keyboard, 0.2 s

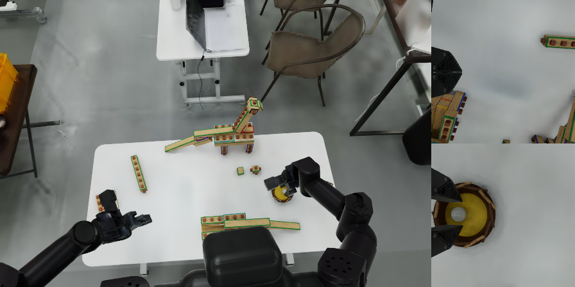R 309 1419 463, 1 100 -1, -34 1 94, 34. L -280 1231 282, 34 89 29, 82 -44 37, 0. Camera 1464, -1 89 45, 100 1 0

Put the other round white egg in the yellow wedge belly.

R> a1 f5
